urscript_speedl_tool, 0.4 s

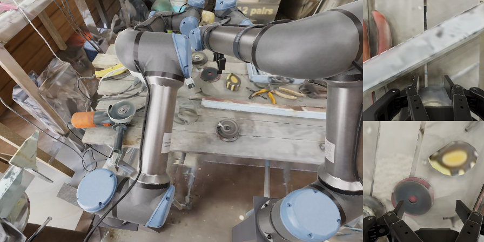R 139 682 760, 0 100 0, 11 0 -99, 87. L -21 748 939, -21 98 4, 16 0 99, 47. Camera 765, -5 83 55, 100 6 0

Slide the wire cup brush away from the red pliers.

speedl(in_tool([0.072, 0.005, -0.004, 0.00, 0.00, 1.26]), a=5) # right
rq_move(0) # right
speedl(in_tool([-0.058, 0.008, -0.013, -0.01, -0.03, 0.00]), a=5) # left
rq_move(120) # left
